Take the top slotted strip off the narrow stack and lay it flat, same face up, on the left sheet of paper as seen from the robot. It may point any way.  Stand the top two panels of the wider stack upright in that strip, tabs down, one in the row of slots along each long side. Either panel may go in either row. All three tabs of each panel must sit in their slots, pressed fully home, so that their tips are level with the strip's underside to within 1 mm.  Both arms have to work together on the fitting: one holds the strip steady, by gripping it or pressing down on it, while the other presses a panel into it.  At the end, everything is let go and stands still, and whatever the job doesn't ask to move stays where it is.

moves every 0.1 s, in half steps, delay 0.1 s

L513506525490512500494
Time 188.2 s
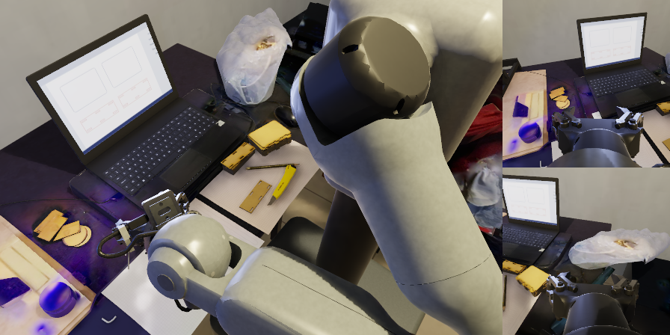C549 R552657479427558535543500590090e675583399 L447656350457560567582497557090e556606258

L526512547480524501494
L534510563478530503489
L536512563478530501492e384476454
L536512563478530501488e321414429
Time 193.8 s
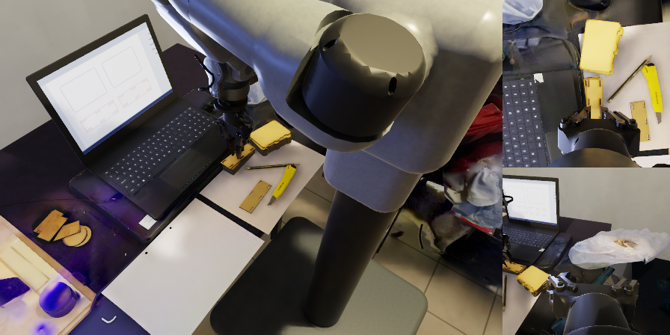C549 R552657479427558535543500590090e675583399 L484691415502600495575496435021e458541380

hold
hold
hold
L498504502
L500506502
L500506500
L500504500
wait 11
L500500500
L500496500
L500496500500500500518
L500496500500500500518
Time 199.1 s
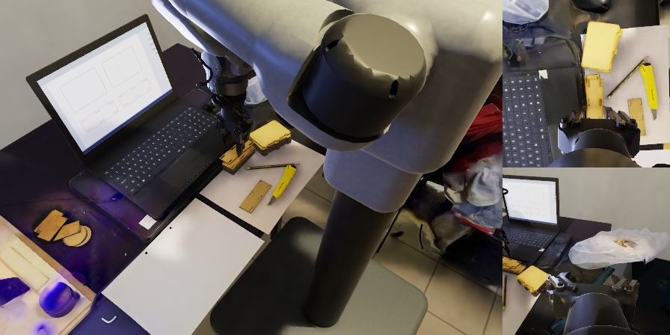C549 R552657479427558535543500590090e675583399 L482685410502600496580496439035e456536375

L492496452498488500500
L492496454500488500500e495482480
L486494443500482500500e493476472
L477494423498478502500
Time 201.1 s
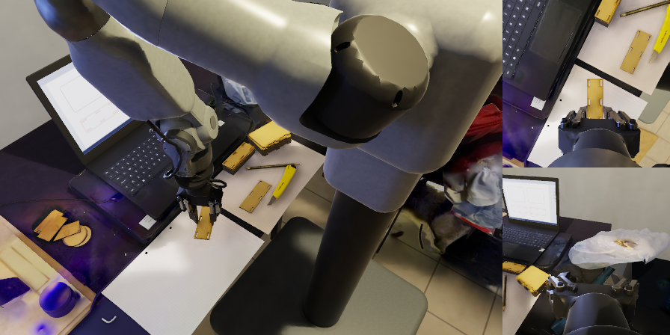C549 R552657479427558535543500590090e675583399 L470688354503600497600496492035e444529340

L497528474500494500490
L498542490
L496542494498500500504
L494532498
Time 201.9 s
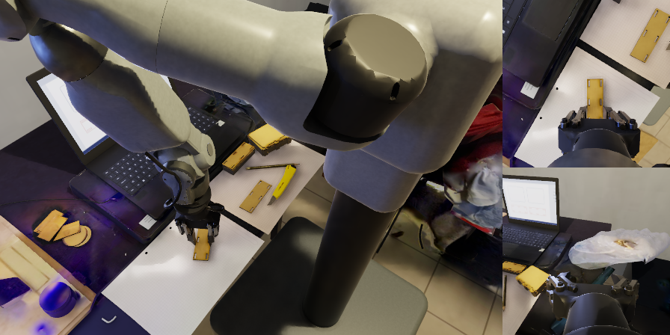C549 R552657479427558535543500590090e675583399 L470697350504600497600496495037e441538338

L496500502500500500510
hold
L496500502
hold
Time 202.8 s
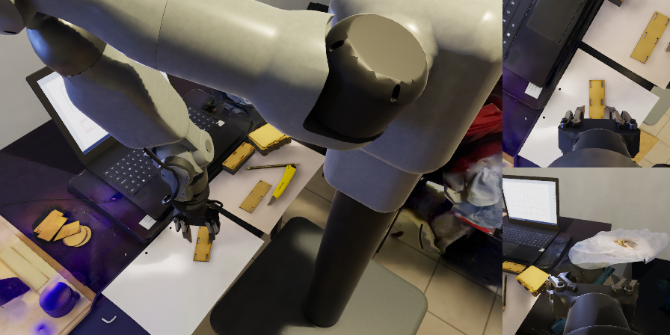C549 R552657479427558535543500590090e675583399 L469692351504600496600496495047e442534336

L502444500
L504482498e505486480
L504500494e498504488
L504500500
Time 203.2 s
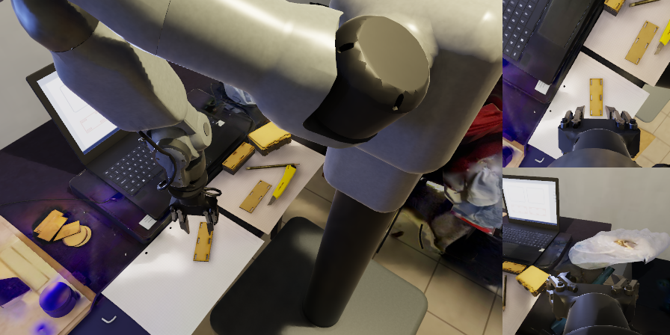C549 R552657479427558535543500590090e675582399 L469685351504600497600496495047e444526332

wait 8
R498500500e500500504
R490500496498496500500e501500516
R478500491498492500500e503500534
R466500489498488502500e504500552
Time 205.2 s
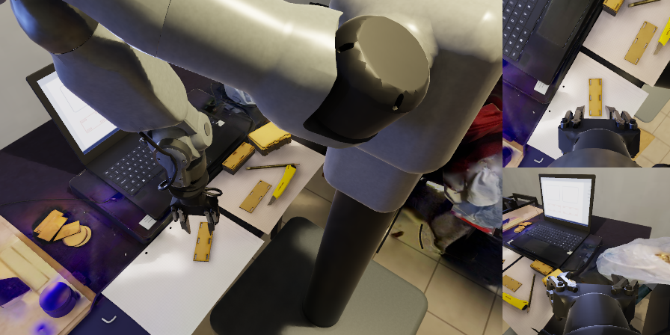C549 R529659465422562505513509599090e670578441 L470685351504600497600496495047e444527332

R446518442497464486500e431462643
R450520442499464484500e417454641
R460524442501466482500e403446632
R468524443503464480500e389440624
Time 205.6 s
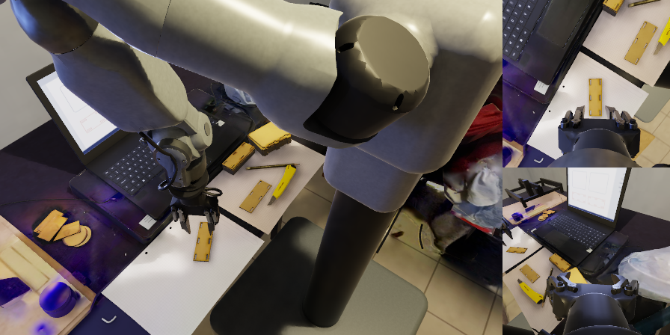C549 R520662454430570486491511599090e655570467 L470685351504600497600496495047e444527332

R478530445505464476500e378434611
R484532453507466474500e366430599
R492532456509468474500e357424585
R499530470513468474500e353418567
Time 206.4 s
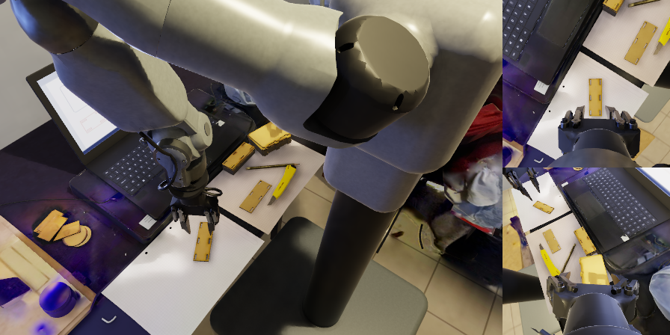C549 R520673442468591476457509590090e604542493 L470685351504600497600496495047e444527332

R512520510521478477500e364428485
R511516516523480479500e375434475
R511514520523482481500e385440466
R509510522521484483500e395446460
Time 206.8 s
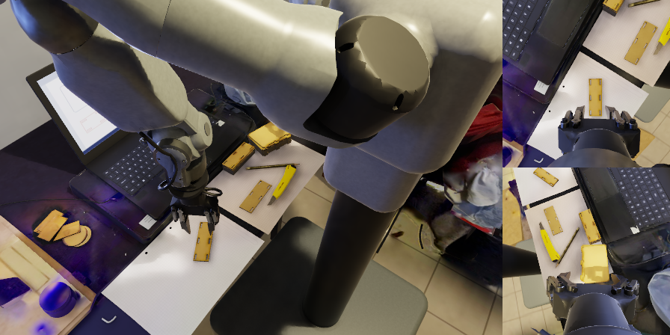C549 R523676445485598486447504585090e580530490 L470685351504600497600496495047e444527332

R507506524521486485500e407454458
R505504524521488487500e419462459
R503502520516490491500e433468461
R501502518512490492500e447476466
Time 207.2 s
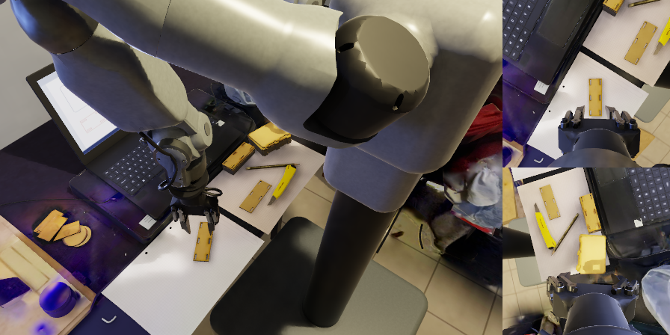C549 R525676450494600497441499581090e565522483 L470685351504600497600496495047e444527332

R499500516510494494500e463482475
R500500510506496496500e477490485
R500500506e490496494
R498500504
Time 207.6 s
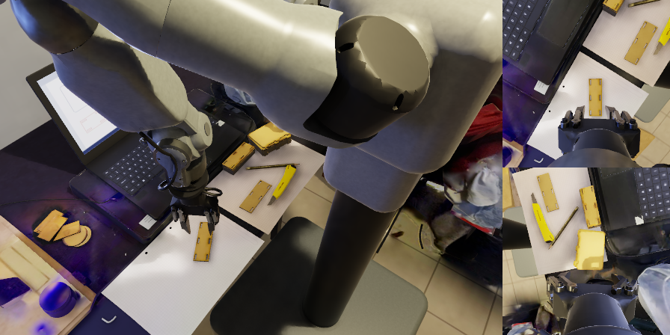C549 R525676452497600501438498579090e559520479 L470685351504600497600496495047e444527332

R498498504
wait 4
R492520494502500500482
R487538485502500500482
R493532482500500498486e441506470
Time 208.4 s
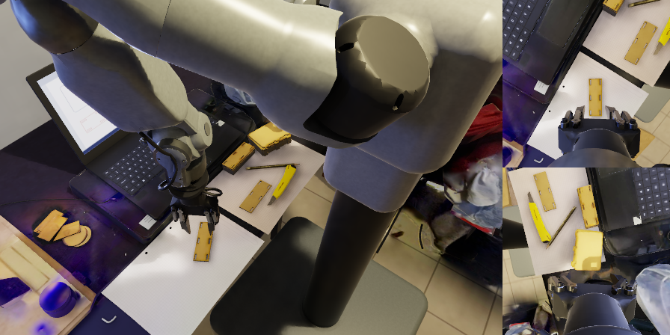C549 R523679451497600502438496579076e555521478 L470685351504600497600496495047e444527332

R493528484498500498479e441498464
R492526494502496498482
R492526492500498500487
R496522488
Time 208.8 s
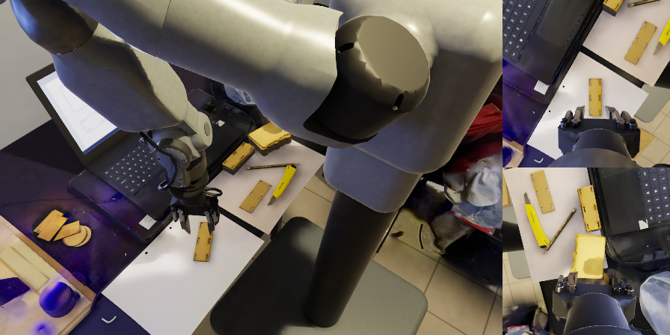C549 R522684449497600502438497578055e547523475 L470685351504600497600496495047e444527332

R496520492e478512491
R498518494e480510491
R502514500
R502512498
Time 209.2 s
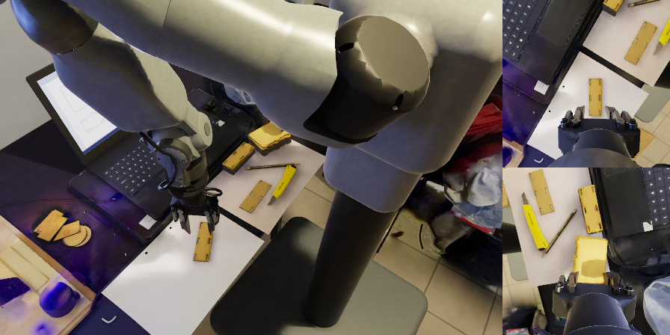C549 R521687448497600501438497578055e544525474 L470685351504600497600496495047e444527332

R500510498
R500508498
R500508500
R500510500
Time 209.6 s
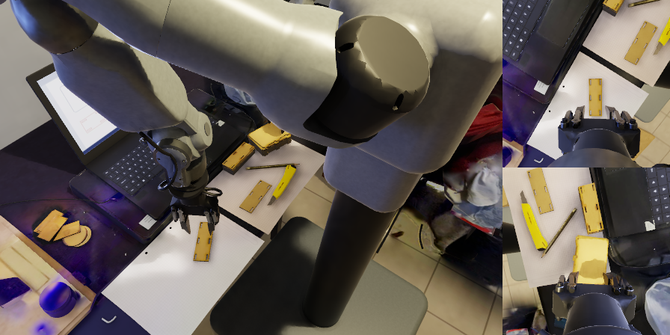C549 R521688448497600501438497578055e543527474 L470685351504600497600496495047e444527332

R500510498
R500506498
hold
hold
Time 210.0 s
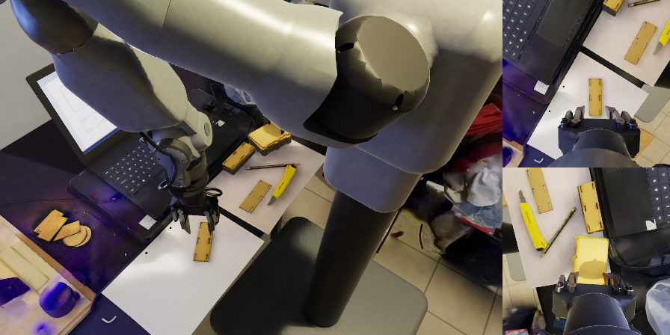C549 R521689448497600501438497578055e543527474 L470685351504600497600496495047e444527332

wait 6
R500498498
R500494498
R500494500500500500518
R498494500500500500518
R500496500500500500523
R500498500500500500514
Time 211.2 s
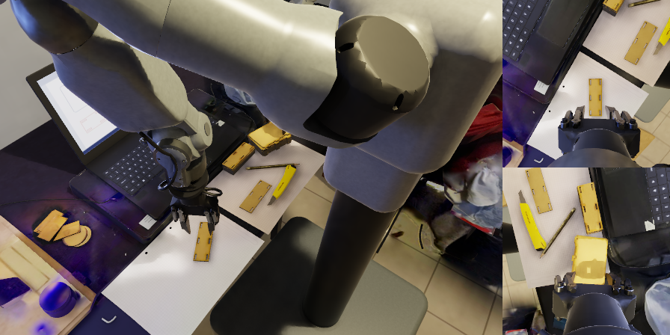C549 R521689449497600502438497578075e543527474 L470685351504600497600496495047e444527332

R502504498500500500508
R502508498
R502508498
R500504500
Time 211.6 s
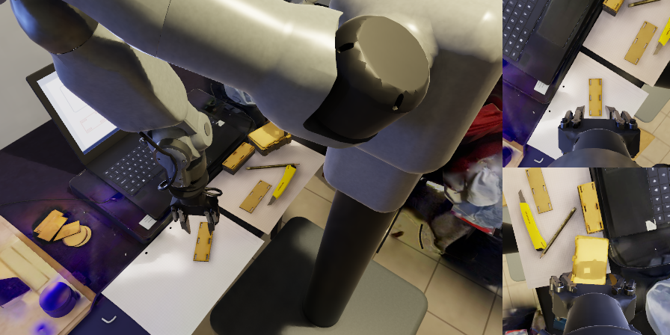C549 R521690448497600501438497578082e542528474 L470685351504600497600496495047e444527332

hold
hold
R498500502500500500477
R498500502500500500477
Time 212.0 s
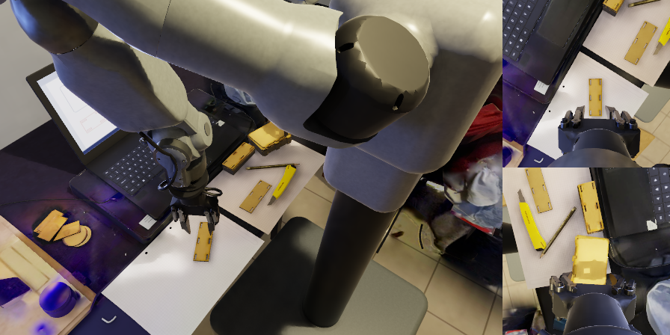C549 R521690448497600502438497578077e542528474 L470685351504600497600496495047e444527332

R500500500500500500483
R502500498500500500492
R502500498500500500492
R502500498500500500492
R502494498
R502488498
R502472500
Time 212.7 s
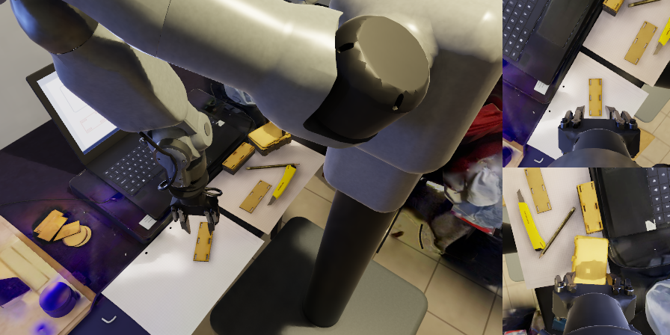C549 R521689449497600502438496578069e543527474 L470685351504600497600496495047e444527332

R500458500
R498470500
R498486500
R502496498
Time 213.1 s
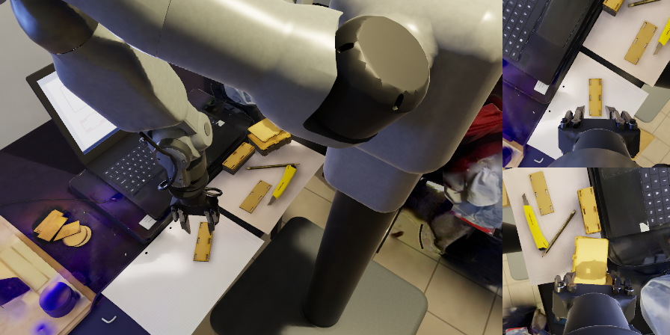C549 R521684449497600502438496578069e545522473 L470685351504600497600496495047e445526331

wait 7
R477480477502486508490 L495478514502494488500
R454460454505474518490 L489456528505486474500
R444454444505468522490 L469448539507484476500
R450460446505470518490 L469454535505484478500
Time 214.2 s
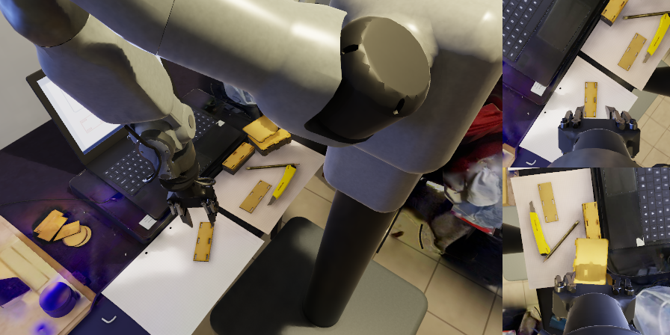C549 R513678442487599503428488569069e545520471 L471678355519598500598481502047e447522327

R463472465503478514490 L477466525503488484500e516472505
R459476460505474516490e498498498 L477468529505488482500e514476513
R454476456505470520490e496506500 L479462535505486476500
R469486461502480512490 L473474525503490486500
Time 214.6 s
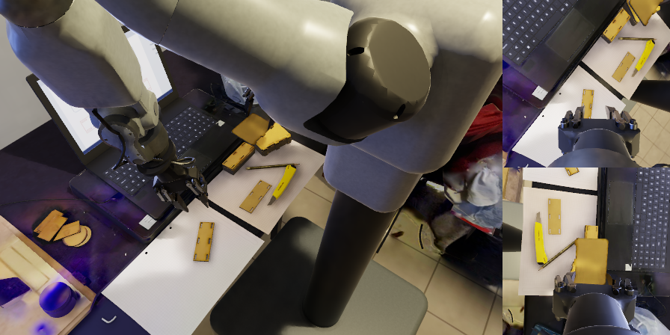C549 R503673435474596503419476554069e543517468 L470671361536593504593464510047e449517326

R473494465504480512490 L473476529503488484492
R460494458505472518490e482518499 L483468537505486474492e499502522
R456494446503466522490e480526501 L468468547505482474488e497508532
R456494446503468522490 L466472545503484474492
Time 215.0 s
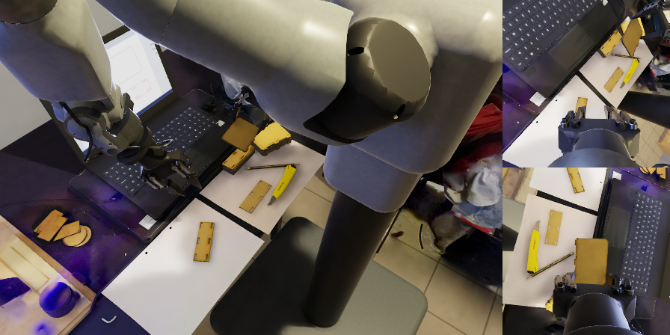C549 R494671428462592500415464538069e540519467 L468664368550586511584449517038e448519327

R458494446505468520490 L468474545505484472489
R456494444505466520490e474528495 L470474549505482472492
R456494444505466520490e480534503 L470474547505482472489e488528542
R454496446505468522490 L470472547505482472492e490528550
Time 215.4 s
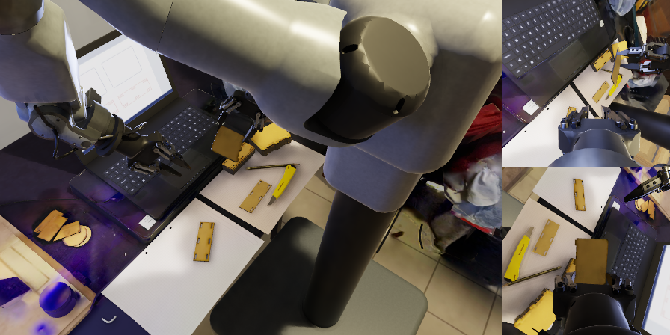C549 R484669418449586493415450516069e536523465 L466657378566572521568431524026e446524331

R450494450505468522490 L475488523503490486495
R454496450505468520490e478530495 L484500505
R456496456505470520490e486534507 Le507492532
R463498461503476516490 Le511490538
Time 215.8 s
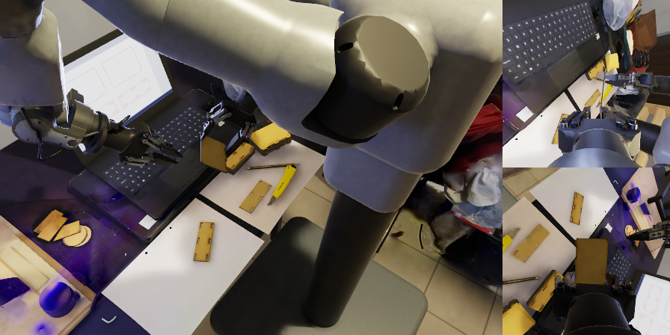C549 R472667408438577483423437495069e532528464 L464655381570567525562426526021e445526336

R469498471504482512490
R483500481502488508490e501524514
R485500485502490506490e507530524
R485500485500492506490 L498498504e507494528
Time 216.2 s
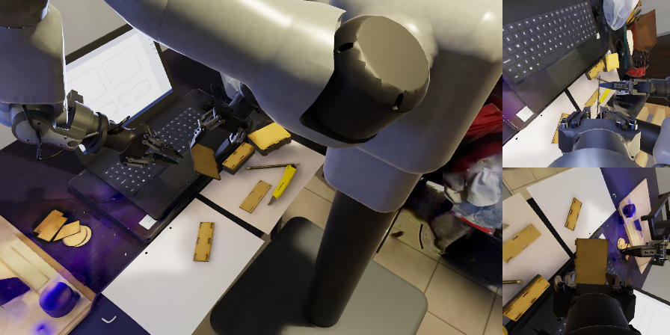C549 R468666404436574479428432485069e530532465 L464656381570567525562426526021e446525341

R481496485500492508490 Le509494532
R486498487502492506490
R490502490502492504490e505522514
R488500490502492504490e509526520
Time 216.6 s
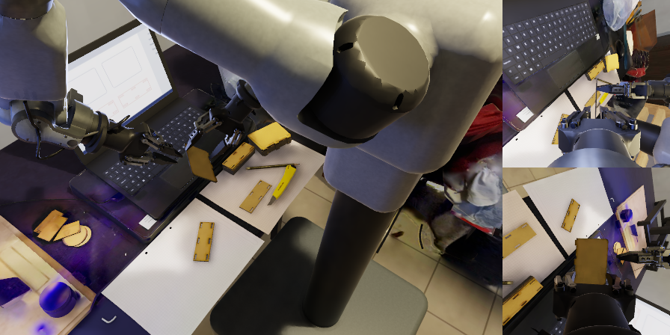C549 R465665401434571475432430480069e531534467 L463655381569568525562426526021e447524344

R488500494500496504490
R488498492500496506490 Le505498520
R490500492500496504490 Le507498524
R494502496e504514510 L500502496
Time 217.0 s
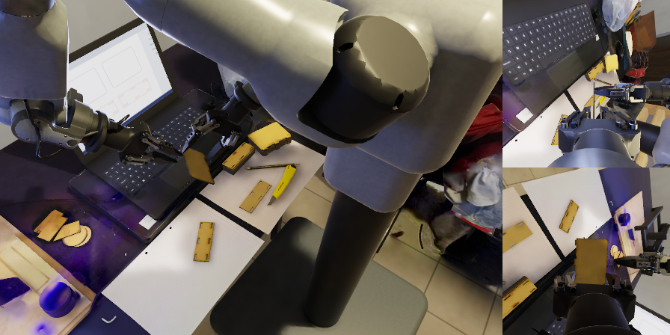C549 R463665399433569474434428478069e531537469 L463655381569568525563426526021e448524346

R496502498e506512510 L500502496
hold
hold
hold
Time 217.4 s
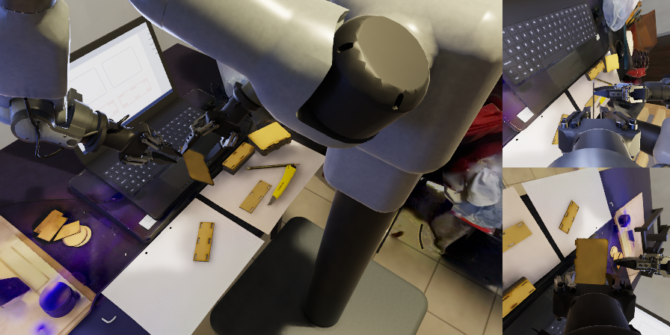C549 R463665399433569473434428478069e532538470 L463655381569568525563426526021e448524347

L508512502
L514524505
L510518502
L512512504
L514512507
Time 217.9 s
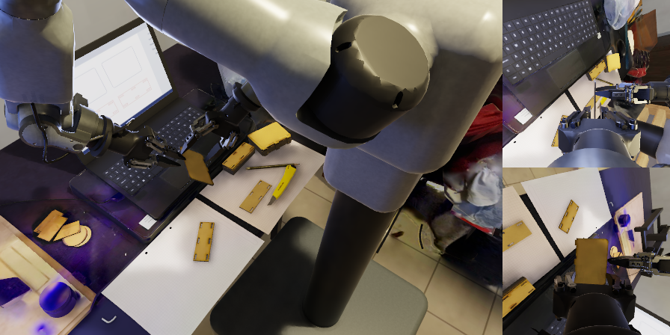C549 R462665399433569473434428478069e532538470 L465659382569568525563427526021e447526348

L518514507
L510510502
L508508502
L508508502
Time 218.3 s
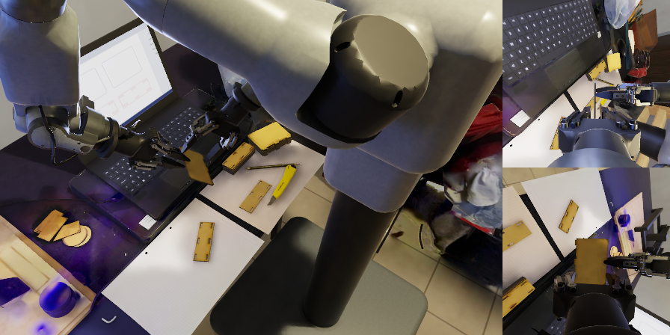C549 R462665399433569473435428478069e532538470 L467661382569568525562426526021e447527349

L510508504
L510508504
L510508504
L508506502
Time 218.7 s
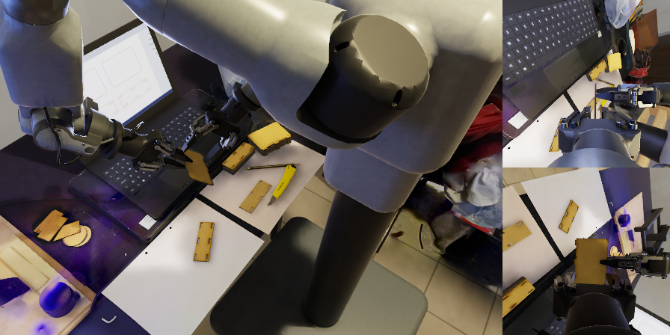C549 R462665399433569473435428478069e532538470 L468662383569568525563426526021e447528349

L506504500500502500479
L504502500500502500479
L502502500500500500488
hold
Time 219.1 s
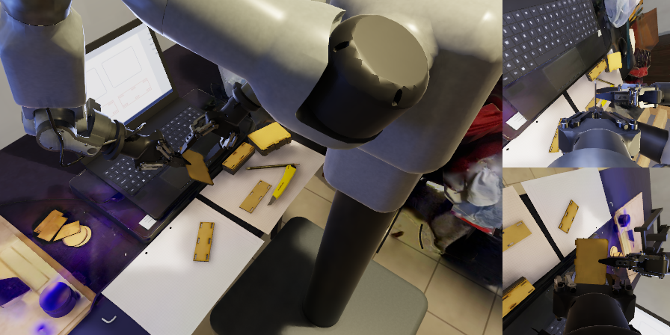C549 R462665399433569473435428478069e532538470 L469663383569568525563426526003e447528349

hold
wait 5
R500500500500500500514
R500500500500500500514
R500500500500500500511
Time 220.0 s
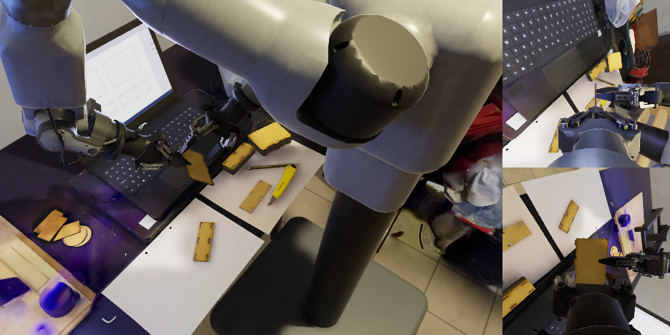C549 R462665399433569473434428478078e532538470 L469663383569568525562426526003e447528349

hold
hold
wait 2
R506492502
R512486504
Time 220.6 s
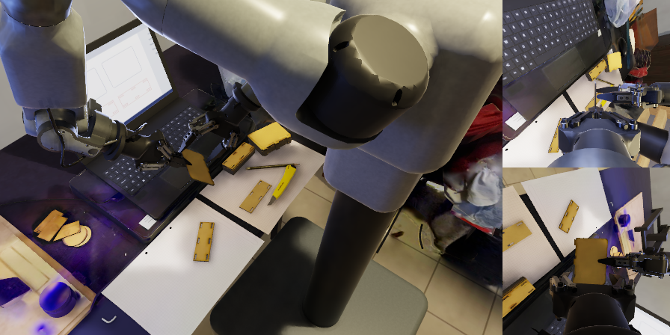C549 R462665399433569473435428478081e533538470 L469663383569568525562426526003e447528350

R524476509 L497504480498514508498
R532470511e535480523 L494510458495528516498
R524494501488504492489e531502529 L494510450495534520498
R511520486477510481489 L494512448495532518498e510478498
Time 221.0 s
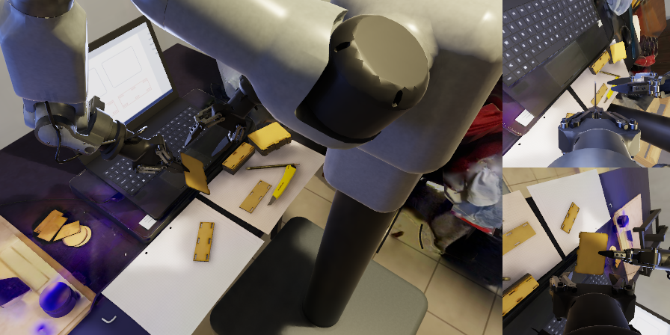C549 R467661400434570471433428480079e536536473 L467665376566574512573433516003e449525351

R503534486475514477483 L496512448493532518498e506480490
R499534484473512479488 L498510452495530518498
R503536482473512479483e517554529 L504512454495530518498
R501536486473514477488e519558529 L508518448495528520498
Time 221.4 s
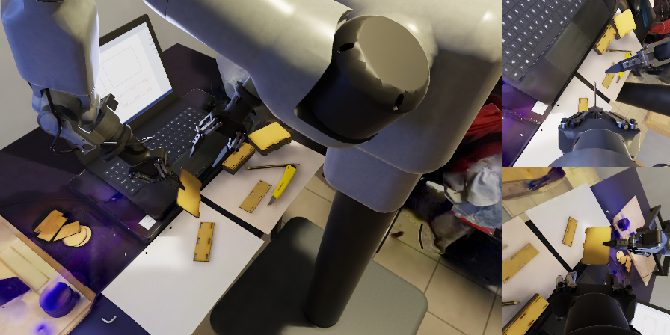C549 R469669396443573463422438499059e539543477 L463668365556583496583444501003e451521350

R503534482471514477484 L522528447497516528498e505474470
R501536484473514479489 L532534447501504534498e500472450
R503538484475514477484 L550534456503498526498
R503538482473512477488 L550536460503500522498
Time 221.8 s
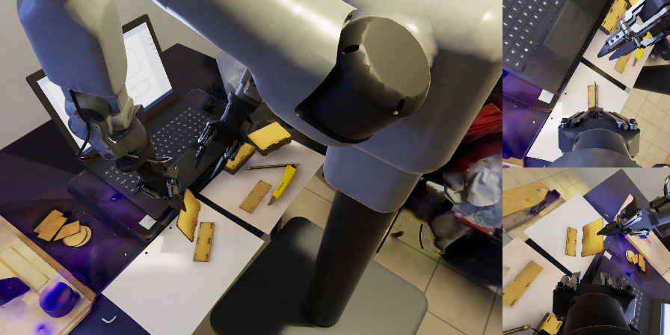C549 R470677391451574453413453517041e541553481 L466675356534594493594465496003e452517347

R501534482473512479483 L539538471500500512498
R503538484473514477488 L535536483e478534493
R503538478473512477483 L518522495e482526489
R501540476473512477489 L508508498
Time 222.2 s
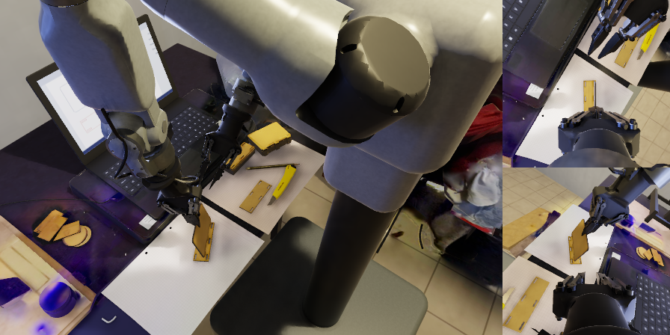C549 R471684386458571443409472532022e542562482 L471682352529595493595470496003e450520346

R499540470477512479487e502568498
R499538466481510483492e500564494
R501530468484506487495
R503524474488504490490
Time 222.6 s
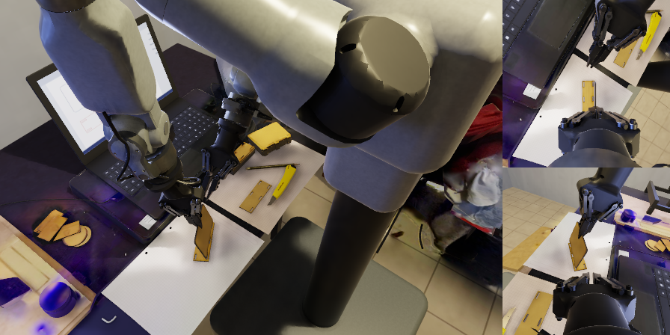C549 R472691381462567436410488541009e542573481 L471682352529595493595470496003e449520346

R501518476490504492491
R501514478490502494500
R503512480492502496500
R501510484494502496500
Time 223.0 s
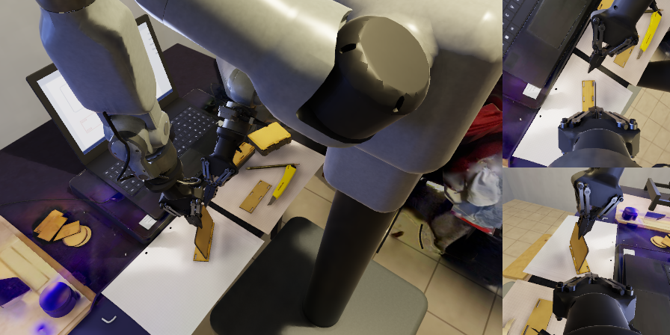C549 R472694377464565433410495544000e541578480 L471682352529595493595470496003e449521346

R503508484494502496500
R501506486496500496500e508526498
R503508486496500496500e510528498
R498506490494502498500
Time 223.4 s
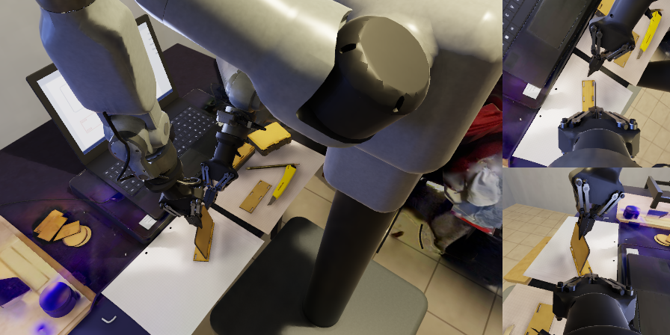C549 R472695374465564432410498545000e541581479 L471682352529595493595470496003e449521346

R502506496
R502502498
hold
hold
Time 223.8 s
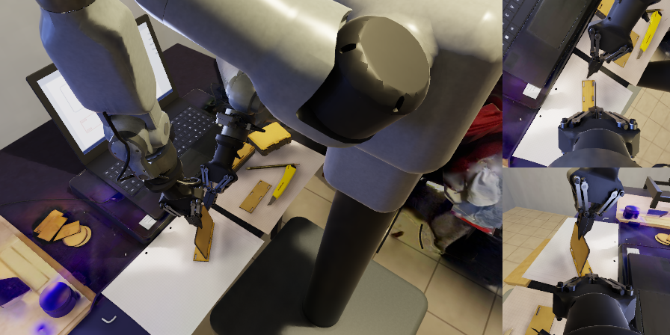C549 R472696374465563431411499545000e542584479 L471682352529595493595470496003e449521346

hold
R502502492 L500502500
R503506486 L500506502
R501508482 L498506502
R501508482500500498500 L496506504
R501506486 L498504504
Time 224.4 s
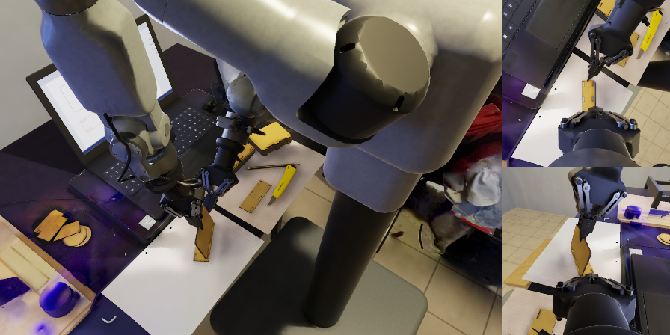C549 R472697372465563431411500545000e542585478 L471683352529595493595470496003e449522346

R500506492 L498504504
R500508496e508518500 L498506504
R500508498e510520500 L498504502
R502508498
